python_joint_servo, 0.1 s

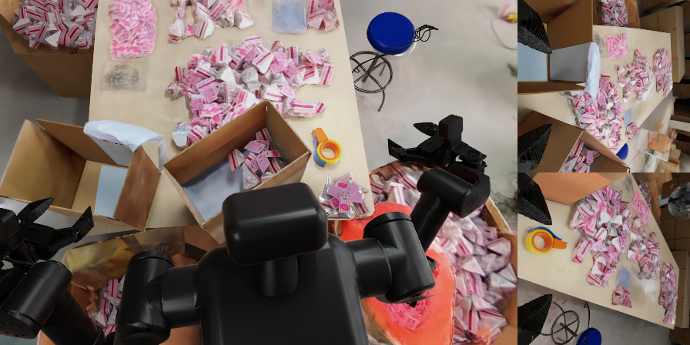R joints 7 -10 -46 -129 26 50 88, 372 -449 401, 75 30 -59, 37 -93 -1, 95. L joints 24 24 72 -152 -4 76 -96, 263 440 529, 75 -31 -58, -37 -93 3, 95. Camera 3 27 1342, 30 -4 -95, -15 -99 0
right.servo_j([0.131, -0.173, -0.809, -2.257, 0.460, 0.870, 1.530])
right.gripper.move(0.095)
left.servo_j([0.413, 0.425, 1.262, -2.650, -0.068, 1.318, -1.668])
left.gripper.move(0.095)

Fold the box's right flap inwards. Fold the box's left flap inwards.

right.servo_j([0.124, -0.180, -0.796, -2.253, 0.459, 0.869, 1.532])
